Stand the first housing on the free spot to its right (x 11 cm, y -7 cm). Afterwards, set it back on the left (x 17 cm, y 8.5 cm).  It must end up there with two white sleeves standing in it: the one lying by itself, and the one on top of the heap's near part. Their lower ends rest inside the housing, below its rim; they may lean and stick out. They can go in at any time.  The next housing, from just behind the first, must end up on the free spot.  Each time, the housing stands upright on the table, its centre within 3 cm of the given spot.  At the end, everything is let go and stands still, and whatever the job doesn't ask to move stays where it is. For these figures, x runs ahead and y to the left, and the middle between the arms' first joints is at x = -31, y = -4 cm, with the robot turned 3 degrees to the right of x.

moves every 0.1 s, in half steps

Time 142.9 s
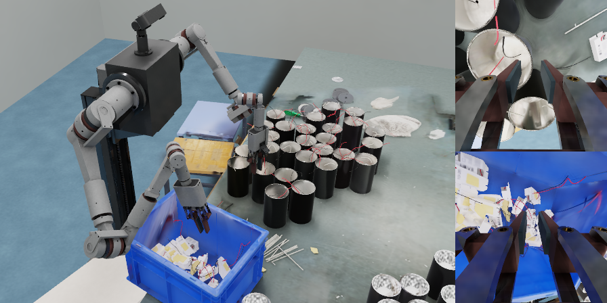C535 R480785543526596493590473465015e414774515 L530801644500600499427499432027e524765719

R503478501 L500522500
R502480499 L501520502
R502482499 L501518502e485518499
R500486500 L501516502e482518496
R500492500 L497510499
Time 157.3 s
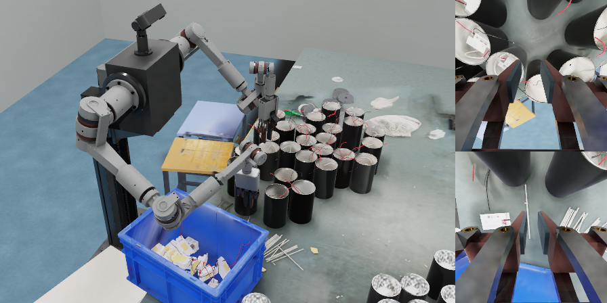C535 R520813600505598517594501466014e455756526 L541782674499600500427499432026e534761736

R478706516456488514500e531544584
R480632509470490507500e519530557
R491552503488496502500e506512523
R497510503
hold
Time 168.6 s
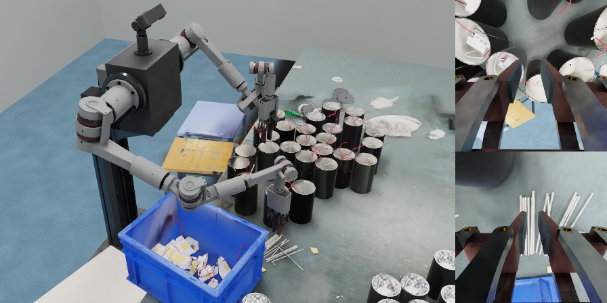C535 R546831586501600500573499432015e469754545 L541782674499600500427499432026e534761736

R484544485501504504500e492502484
R493518492e498500494
R499504498
hold
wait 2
R499512498e499502503
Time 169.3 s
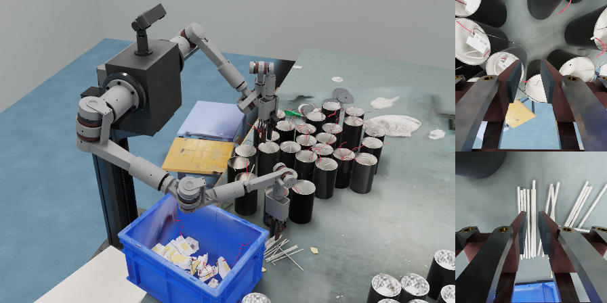C535 R545835584500600500572500431015e468754543 L541782674499600500427499432026e534761736

R499532498e498508505
R499534496e498508507
R499518498e500504504
hold
hold
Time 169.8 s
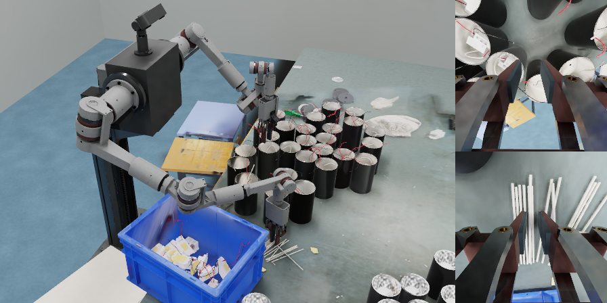C535 R545840583500600500572500431015e468755543 L541782674499600500427499432026e534761736

hold
hold
R500502500500500500484
R498502501500500500484
R498500501500500500492
hold
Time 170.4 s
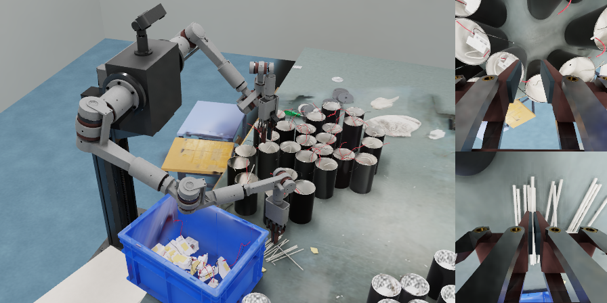C535 R545840583500600500572500431002e467755543 L541782674499600500427499432026e534761736

hold
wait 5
R500488504502500499498e499498496
R498456518509502497498e494496483
R494414530517502494498e485494465
R488376526521502488498e474492448
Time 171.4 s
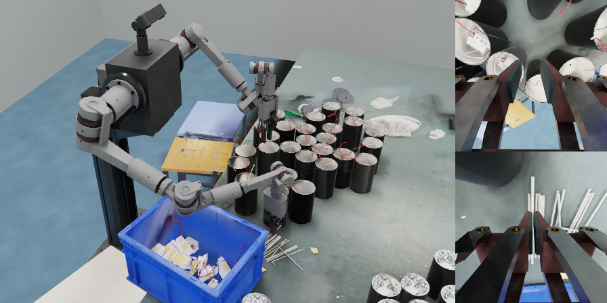C535 R543828588503600509572504430002e465755539 L541782674499600500427499432026e534761736

R481348518524500483498e466490438
R475334503522500479498e463488435
R468336488518502479498e463486439
R464356477511502479498e465486447
R468388476506500481498e470488458
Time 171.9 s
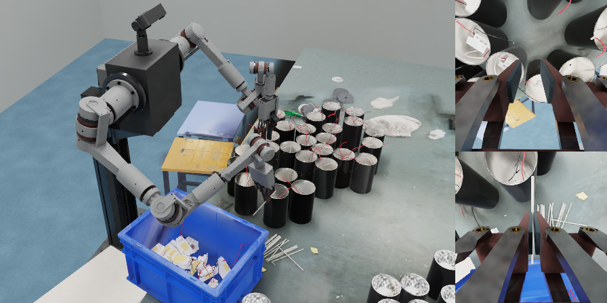C535 R535789588520595524572502431002e456752524 L541782674499600500427499432026e534761736

R478434480502500489498e482492475
R493474492e493496492
R499494498
hold
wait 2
R502500506499502498498e500500500
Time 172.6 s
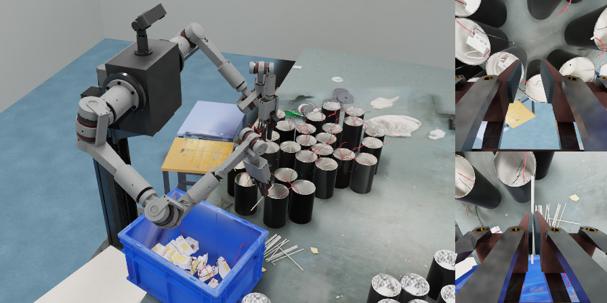C535 R533783586524594525572500430002e454751521 L541782674499600500427499432026e534761736

R509502520500506494498e500500500
R515504539501510487498e500502500
R517504558501512480498e498504501
R513502576504514475498e500502500
R505500594509512473498e500502500
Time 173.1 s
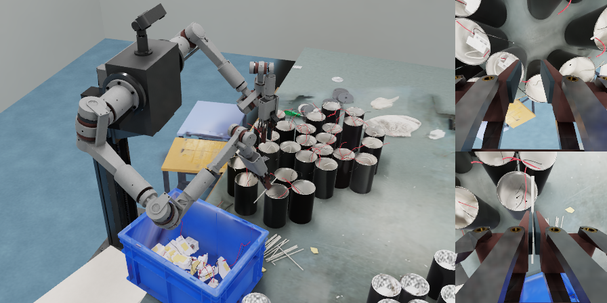C535 R537783600542588523562491422002e454751521 L541782674499600500427499432026e534761736

R491496610516508473498e498504501
R477494617521504475498e500504500
R460494617522500479498e500502500
R450494608522496484498e501502502
R446492597521494488498e501502502
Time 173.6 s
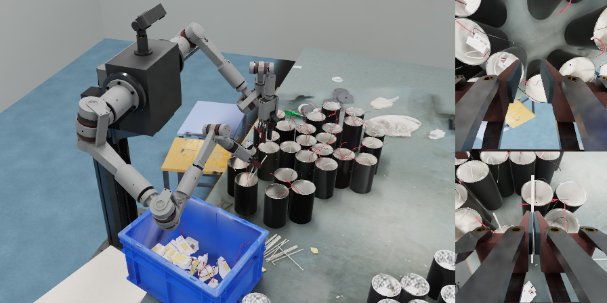C535 R530781630559571538558496419002e454752521 L541782674499600500427499432026e534761736

R452494573519494493498e500500500
R469498543511496496498e500500500
R488500515e501500502
hold
hold
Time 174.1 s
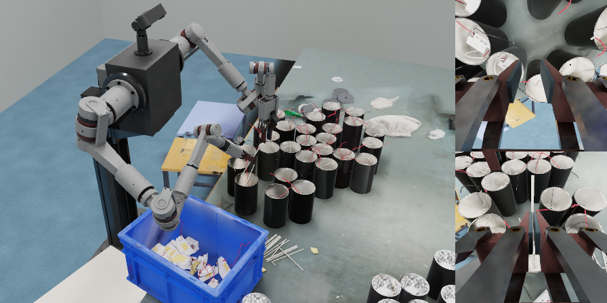C535 R524780638560567544560500420002e453753521 L541782674499600500427499432026e534761736

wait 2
R504548499e482522498
R503638497e445562495
R488664496e435570496
R481594494e463538499
R493522498
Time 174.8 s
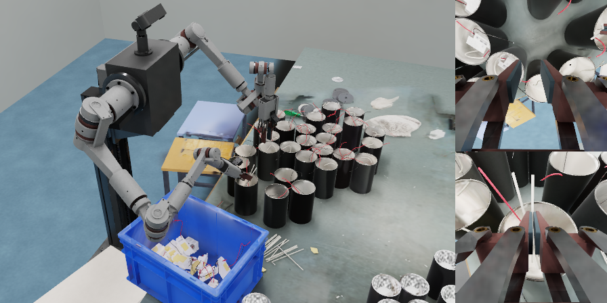C535 R523804638559567545560500420002e444763521 L541782674499600500427499432026e534761736

hold
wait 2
R500500500500500500516
R500500500500500500516
R500500500500500500513
hold
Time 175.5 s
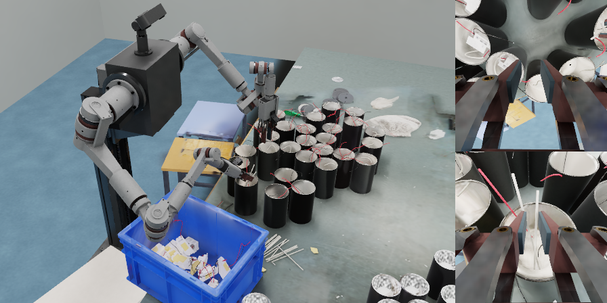C535 R523804638559567545560500420016e444762520 L541782674499600500427499432026e534761736

hold
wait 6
R502492489499502503500e501496497
R507464461496506506500e500486487
R509430426495508510500e495476476
R500398402496508512500e489468466
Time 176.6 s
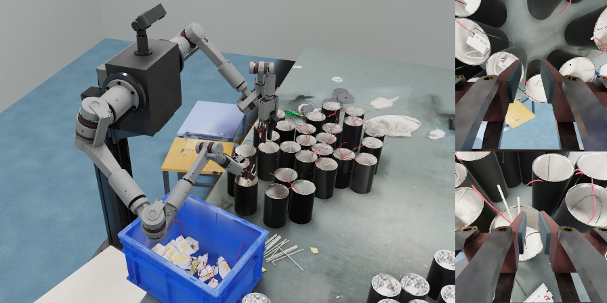C535 R524794627557572541557502418016e444759517 L541782674499600500427499432026e534761736

R483378389494508513500e485462461
R459368389493502511500e485458461
R440372396493496509500e484458461
R434388407492494507500e483462466
R442414430493492505500e488470474
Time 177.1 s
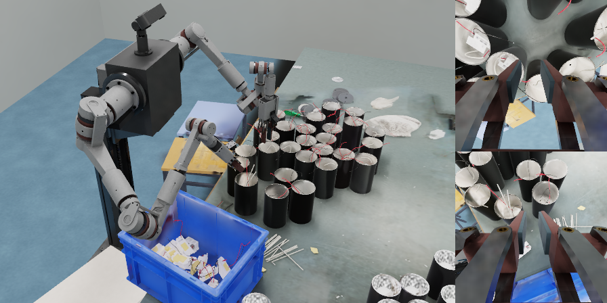C535 R511766603548580536558502418016e440750509 L541782674499600500427499432026e534761736

R463448456494494502500e492482484
R487478483e495492493
R499494498
R500500500
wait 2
L484510469e494502477
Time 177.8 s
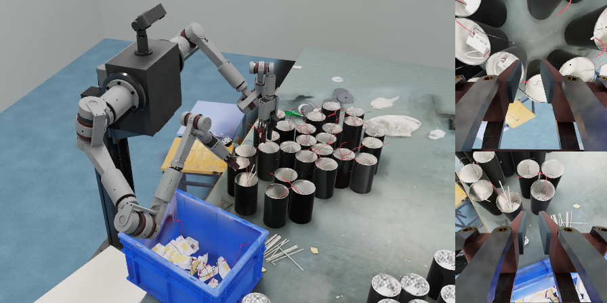C535 R507759597547581535560501420016e440747507 L541782672499600499427499432026e533761733

L444534395501500504500e473504420
L395554319502500506500e444502361
L361554289e423492337
L360538311499504496500e420482353
L404520378500504494500e441482403
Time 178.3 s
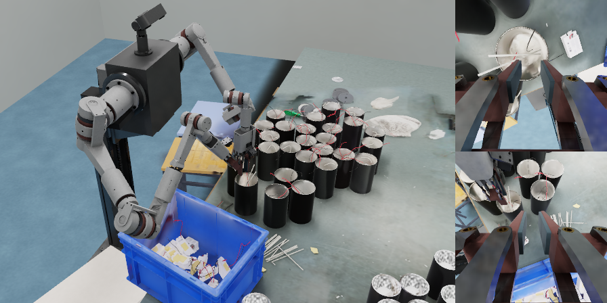C535 R507759597547581535560501420016e440747507 L513793629499600500427499432026e520759704

L459506451e474492458
L492500490
hold
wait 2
L500512500
L503524501
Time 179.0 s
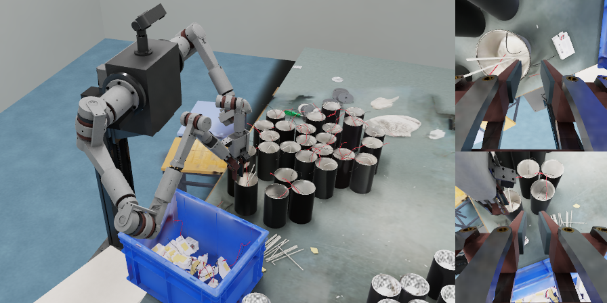C535 R507759597547581535560501420016e440747507 L510795625500600500426499432026e517758700

L505528502
L503518501
L500518500
L500524500
L501528502
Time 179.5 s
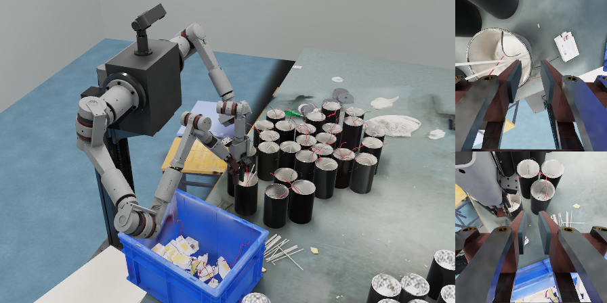C535 R507759597547581535560501420016e440747507 L511800625500600500427499432026e516761702

L501528502
L500526500e485522506
L500520500e482520502
L496516501
L500514500
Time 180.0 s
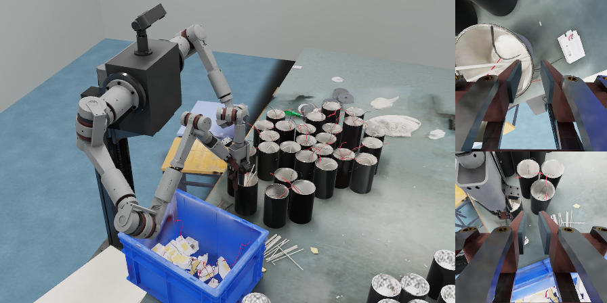C535 R507759597547581535560501420016e440747507 L511806626500600500427500432026e514765703

L500508500500500500475
L500502500500500500475
L500500500500500500485
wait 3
L500494500
L500486500
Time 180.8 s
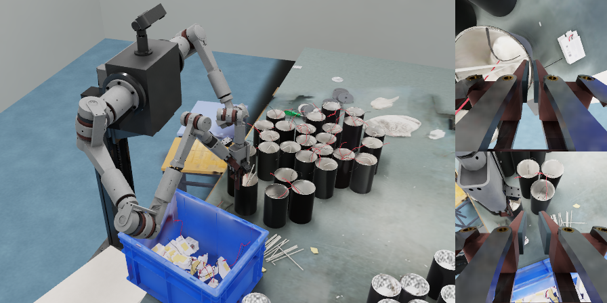C535 R507759597547581535560501420016e440747507 L511807626500600500426500432006e514765703

L508482504
L517482506e502498499
L522482507e503498501
L522482507
L521480505
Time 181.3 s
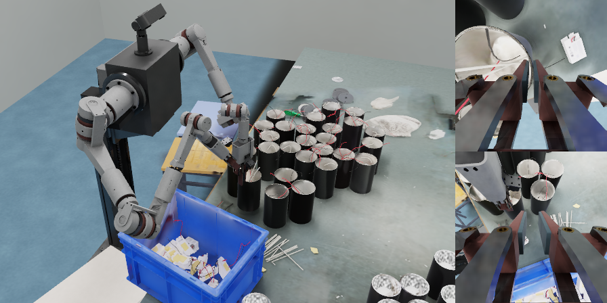C535 R507759597547581535560501420016e440747507 L514803627499600500427500432006e515764703

L511488502
L504496500
hold
hold
hold
L526506535e514514531
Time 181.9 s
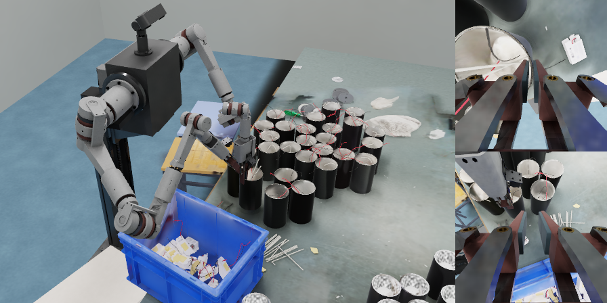C535 R507759597547581535560501420016e440747507 L517801629500600500426500432006e517764706

L582516613499500503496e540536603
L621518677e554546657
L600512657501496497496e542532636
L544504573e517512562
L509500514
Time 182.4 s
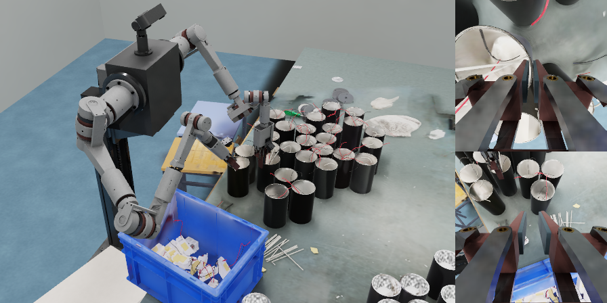C535 R507759597547581535560501420016e440747507 L536804658500600500427500431006e525770729

hold
hold
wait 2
L500510500
L500520500
L501518502
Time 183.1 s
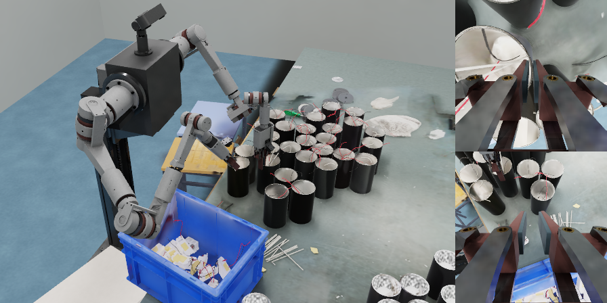C535 R507759597547581535560501420016e440747507 L536805657500600499427499431006e524771729

L501512502
L498508501e486512497
L498506501e485514493
L498504501501500502522
L500502500500500500522
